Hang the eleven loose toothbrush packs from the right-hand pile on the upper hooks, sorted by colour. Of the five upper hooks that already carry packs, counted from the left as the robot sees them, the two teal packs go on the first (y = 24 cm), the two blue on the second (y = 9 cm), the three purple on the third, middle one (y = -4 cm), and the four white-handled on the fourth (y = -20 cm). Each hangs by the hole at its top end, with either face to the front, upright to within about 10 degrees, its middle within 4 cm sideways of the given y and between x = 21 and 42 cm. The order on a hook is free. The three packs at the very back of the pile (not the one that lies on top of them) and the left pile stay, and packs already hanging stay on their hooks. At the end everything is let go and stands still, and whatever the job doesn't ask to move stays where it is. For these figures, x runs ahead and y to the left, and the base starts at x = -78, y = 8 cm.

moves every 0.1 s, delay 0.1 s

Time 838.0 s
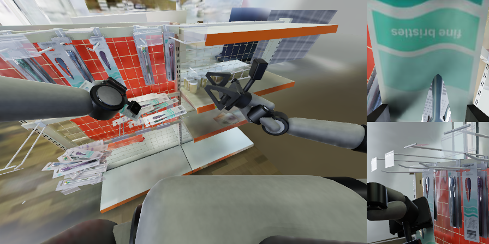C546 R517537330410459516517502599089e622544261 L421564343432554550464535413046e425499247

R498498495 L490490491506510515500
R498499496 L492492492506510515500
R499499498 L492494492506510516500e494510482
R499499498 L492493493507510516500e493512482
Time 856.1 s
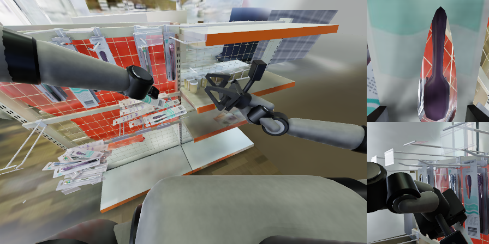C546 R517538330410460516516503599089e622545261 L437562358440560553478550417045e433497265

R498498496 L500472488505511516500
R498498496 L500476487505511516500
R499500497 L501480488505511516500
R499500498 L501481490505511516500
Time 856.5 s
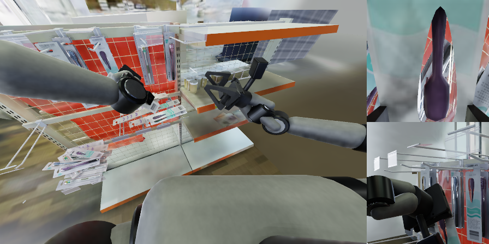C546 R516537329410460515516501599089e622544261 L436554352436543563456547423045e435492256

L502483491505512516500
L503485492505512517500
L504489493505512517500
L499494490504509515500
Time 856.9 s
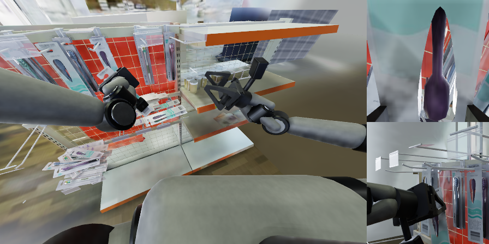C546 R516537329410459515516501599089e622544261 L437547348440522577433538437045e435491248

L492503488502507514500
L493502489502508515500
L493501490502508516500
L493500491502508516500
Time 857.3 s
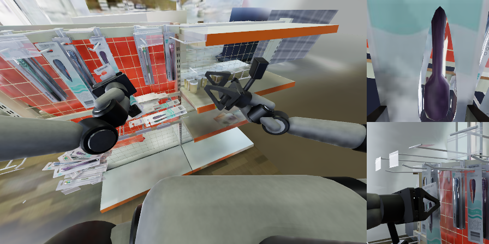C546 R516537329410459514516501599089e622544261 L436545344448504585418524449045e426499239

L494495493503508516500
L494491494503508517500
L494482496502505513500
L495477498502503508500
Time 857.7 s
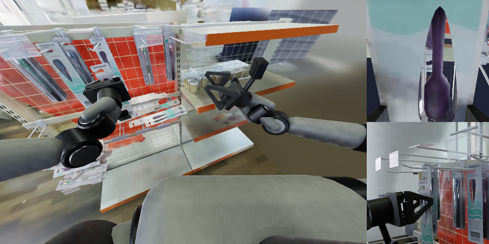C546 R516537328410459514516501599089e622544261 L435543342459491591409506459045e423504229

L498477499503502504500
L500481500e498508483
L501483501e498508486
L499490499
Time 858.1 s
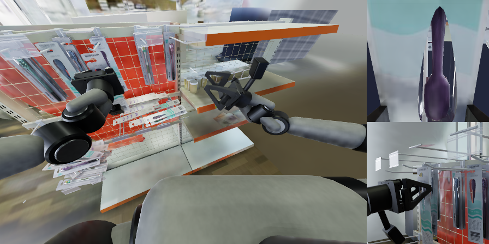C546 R516537328410459515516501599089e622544261 L434533342461485591408503461045e423506222

L496499498
L500493500
L501490501
L502489501
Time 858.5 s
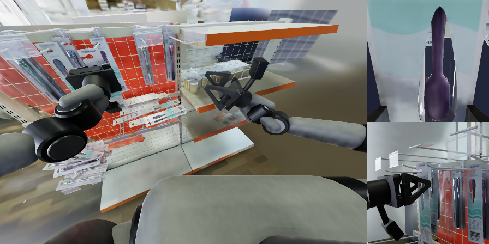C546 R516537328410459514516501599089e622544261 L433532341461487591408502460045e423508218

L502490500
L501490500
L501492501
L501495501
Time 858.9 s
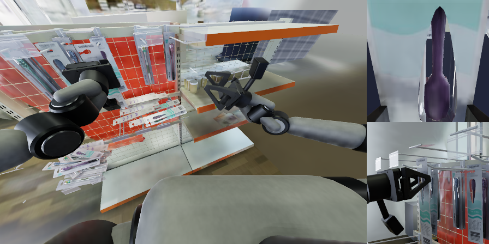C546 R516537328410459514516501599089e622544261 L433529341461487591408502460045e424508217

L501498500
L502498500
L502498501
L502498501
L501498501
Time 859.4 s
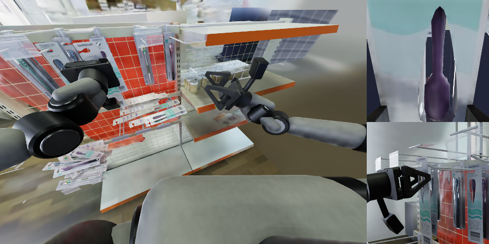C546 R516537328410459514516501599089e622544261 L433528341461487591408502461045e424508217

hold
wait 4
L499500501497502500500
L498501503495503500500
L496499504497501500500
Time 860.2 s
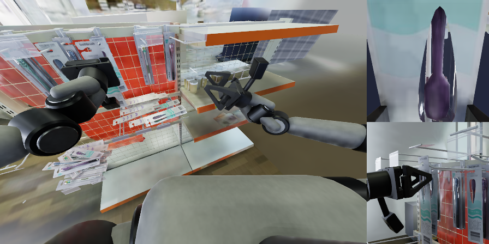C546 R516537328410459514516501599089e622544261 L434528342463489592407500463045e424508216

L495501506
L496502506
L497504506
L498506506
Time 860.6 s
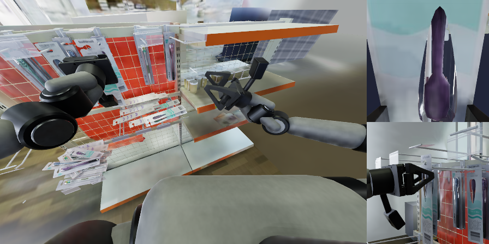C546 R516537328410459514516501599089e622544261 L433527344464491593407499464045e424508216

L497506506
L497505503
L497503501
L498501500
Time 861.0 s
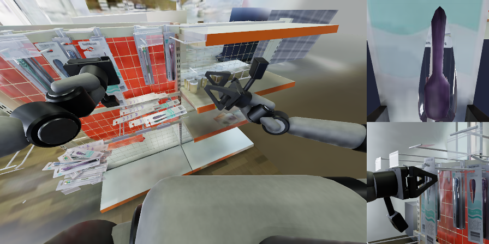C546 R516537328410459514516501599089e622544261 L433529345465491593407499464045e423507219

L497501500
L498501500
L497501500
L498502500
L499502500
hold
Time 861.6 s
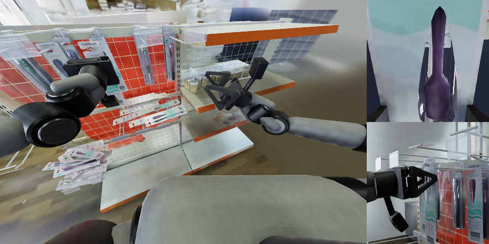C546 R516537328410459514516501599089e622544261 L433529345464491593407499464045e423507219

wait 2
R500505505498502493500 L499502501
R499510510496504487500 L499502501500498500500
R500510513496505484500 L497504507
R500509513496505483500 L497506513
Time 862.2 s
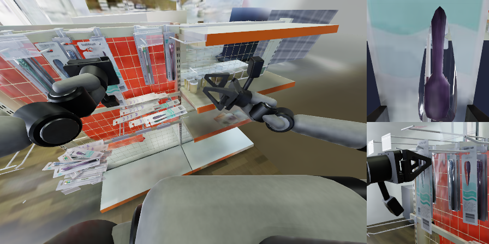C546 R516540331406471518518503598089e622545259 L432529346463491592407500463045e423506221

R501508513497505485500 L492505524502500501500
R500507511498505486500 L489503531504500502500
R500507509498504489500 L490504528503500502500
R501506511498504489500 L490506527502501501500
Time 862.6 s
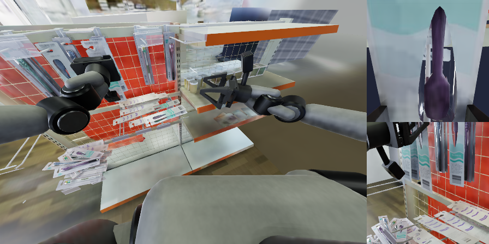C546 R515544335403492524524504597089e623543258 L428530355463486592407499462045e422504233

R501508513497505487500 L489503530503501501500
R501505511497504489500 L490503525
R500505508497504490500 L492505521502500501500e496507522
R501506509497504490500e497495505 L494503520503501501500e496508520
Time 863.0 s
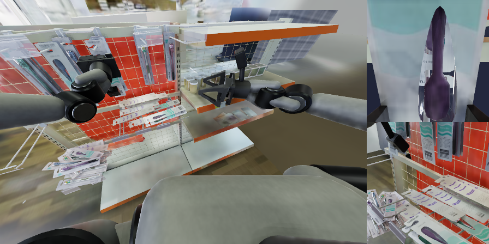C546 R515547338405508529530502596089e622539259 L423531366462483591408500462045e422504245

R500505508498503491500e497496505 L492504517
R502508508496503494500 L495505513500500501500
R501512506495503494500 L496501511501500501500
R501506507497503494500 L497501509501501501500
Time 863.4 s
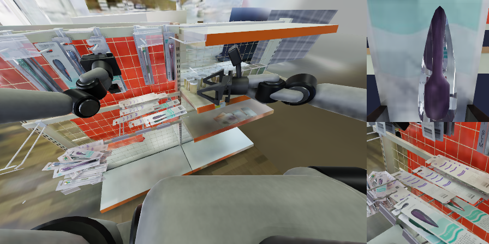C546 R515549341407519532533501594089e621536261 L420531372462480590408500461045e421506251

R501504506498503494500 L497501508
R501503506498502495500 L498501508501501500500
R501504505498502495500e497499504 L498500507
R501503505498502495500e497500504 L497501507501500500500
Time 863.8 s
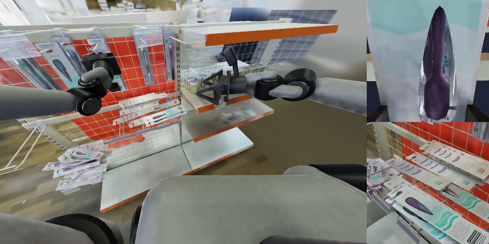C546 R515551342410527534535500594089e620534263 L419532375463478590408500462045e421507254

R501506505497502497500 L498501506
R501508503497502498500 L499500504
R501504502
R502503501
